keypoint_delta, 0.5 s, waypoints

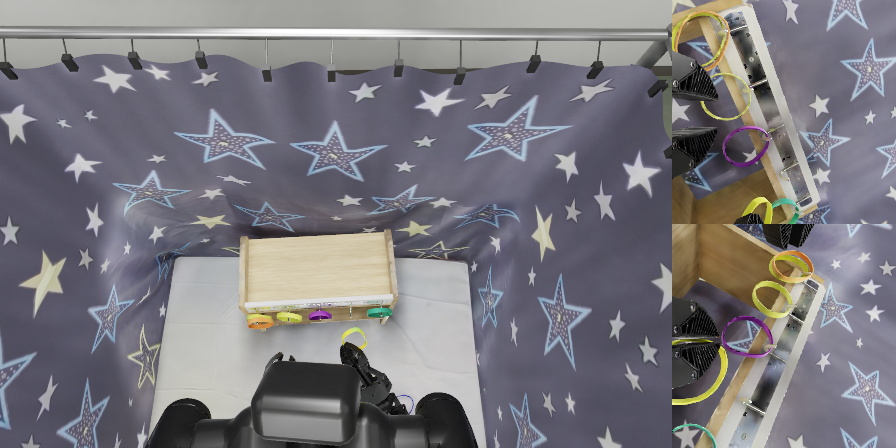R 24 1232 144, -57 -22 79, 77 -49 42, 3. L -131 1217 113, 33 -25 91, 89 41 -21, 24. Camera 1498, 0 93 37, 100 0 0

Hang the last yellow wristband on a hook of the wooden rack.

R496482527496450476488450467 L500500500496498501504502499
